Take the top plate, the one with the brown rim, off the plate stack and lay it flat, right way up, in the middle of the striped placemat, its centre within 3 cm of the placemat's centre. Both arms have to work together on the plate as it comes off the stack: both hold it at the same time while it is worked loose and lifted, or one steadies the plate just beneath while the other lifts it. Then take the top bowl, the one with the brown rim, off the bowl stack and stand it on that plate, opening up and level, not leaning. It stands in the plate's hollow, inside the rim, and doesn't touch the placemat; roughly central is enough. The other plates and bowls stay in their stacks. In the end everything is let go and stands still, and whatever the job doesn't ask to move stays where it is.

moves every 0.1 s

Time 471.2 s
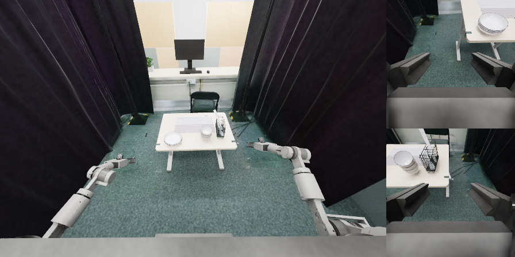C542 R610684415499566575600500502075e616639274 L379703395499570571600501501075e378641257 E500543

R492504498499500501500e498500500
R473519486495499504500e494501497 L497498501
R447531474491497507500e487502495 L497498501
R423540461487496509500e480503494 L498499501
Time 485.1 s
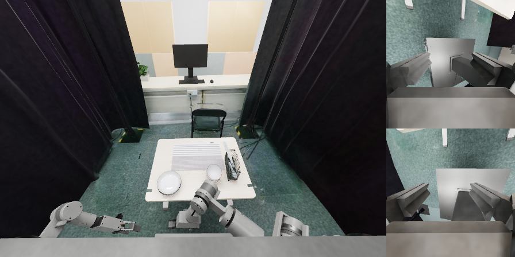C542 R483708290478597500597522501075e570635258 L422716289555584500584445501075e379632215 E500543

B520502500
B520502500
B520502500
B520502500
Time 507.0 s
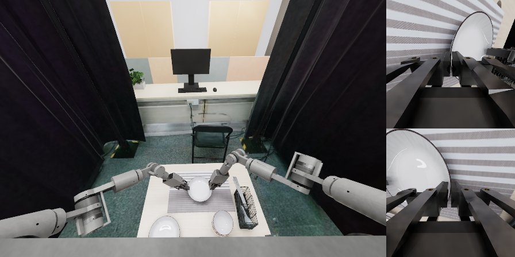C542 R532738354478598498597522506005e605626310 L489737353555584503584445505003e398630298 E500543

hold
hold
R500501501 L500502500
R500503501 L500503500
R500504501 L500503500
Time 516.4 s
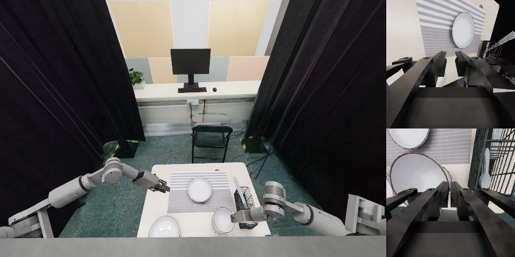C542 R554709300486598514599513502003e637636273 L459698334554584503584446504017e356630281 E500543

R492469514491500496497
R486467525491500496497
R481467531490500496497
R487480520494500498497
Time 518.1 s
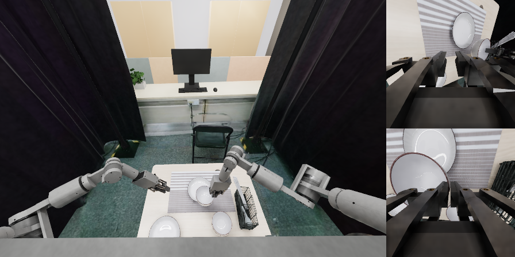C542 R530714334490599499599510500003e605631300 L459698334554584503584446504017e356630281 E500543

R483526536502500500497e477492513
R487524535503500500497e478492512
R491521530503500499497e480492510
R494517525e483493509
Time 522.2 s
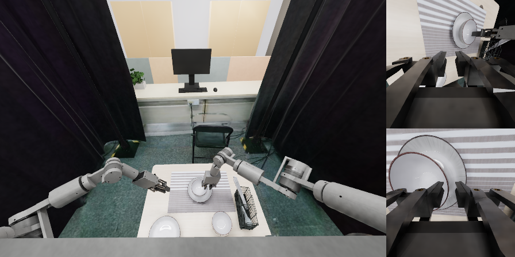C542 R523732352491599504600509502022e591627306 L459698334554584503584446504017e356630281 E500543

R502480499500500500489
R502474497500500500505
R503471496500500500514
R502467492500500500520
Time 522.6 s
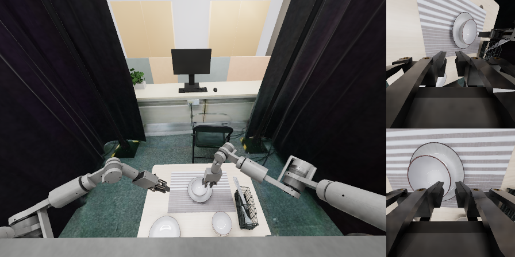C542 R524720350490599504600510502025e595627307 L459698334554584503584446504017e356630281 E500543

R502464488500500500512
R502462486500500500517
R502461485500500500512
R501478492500499500508
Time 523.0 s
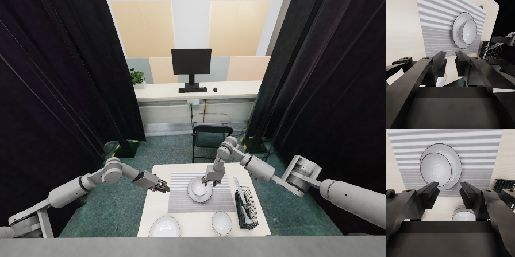C542 R524705345490599504600510502042e599627308 L459698334554584503584446504017e356630281 E500543

R501496499
hold
hold
hold
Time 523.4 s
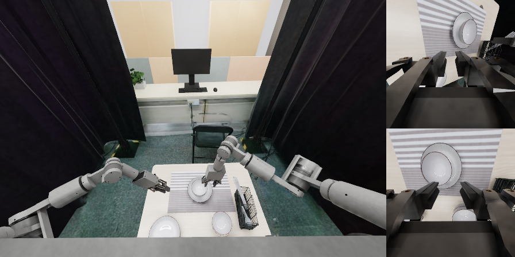C542 R524704344490599504599510502042e599627308 L459698334554584503584446504017e356630281 E500543

hold
hold
hold
hold
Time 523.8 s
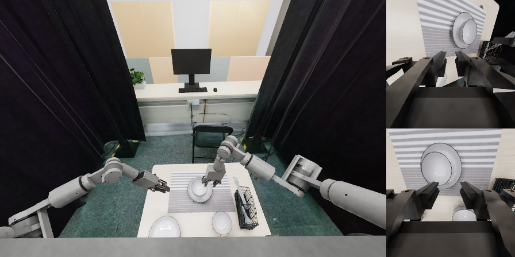C542 R524704344490599504599510502042e599627308 L459698334554584503584446504017e356630281 E500543

hold
hold
hold
hold
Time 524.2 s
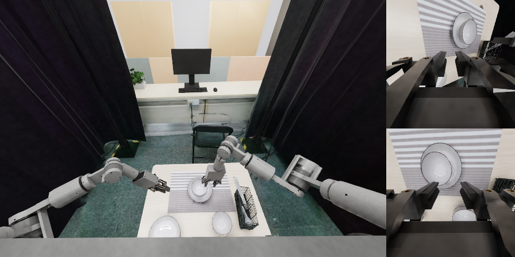C542 R524704344490599504599510502042e599627308 L459698334554584503584446504017e356630281 E500543

done
